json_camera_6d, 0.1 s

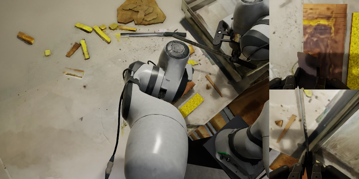R 443 -137 891, 27 39 88, 37 -88 28, 17. L 119 -5 899, 0 31 95, 66 71 -23, 36. Camera 943, 0 -31 -95
{"right": {"position": [0.443, -0.137, 0.891], "rotation": [-0.889, -0.251, 0.384, 0.371, -0.885, 0.281], "gripper": 0.017}, "left": {"position": [0.119, -0.005, 0.899], "rotation": [0.748, -0.630, 0.208, 0.664, 0.711, -0.232], "gripper": 0.036}}

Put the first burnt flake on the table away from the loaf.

{"right": {"position": [0.443, -0.137, 0.891], "rotation": [-0.888, -0.251, 0.384, 0.372, -0.884, 0.282], "gripper": 0.000}, "left": {"position": [0.084, -0.026, 0.906], "rotation": [0.754, -0.624, 0.205, 0.657, 0.716, -0.235], "gripper": 0.036}}
